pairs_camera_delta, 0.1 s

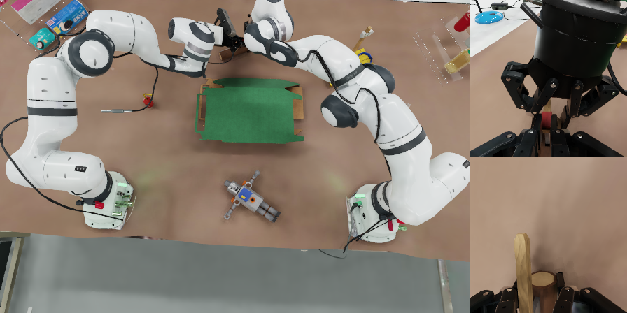R 60 -508 1264, -19 10 98, 37 93 -2, 42. L 31 -510 1219, 75 -14 65, 38 89 -25, 13. Camera 1114, 1 -26 -96

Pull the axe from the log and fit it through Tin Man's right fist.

R: position x=+0 y=+4 z=+7 rotation rx=-0.3 ry=+0.1 rz=-0.1 grip=-40 | L: position x=+1 y=+1 z=-20 rotation rx=+0.1 ry=-0.3 rz=+0.3 grip=-13
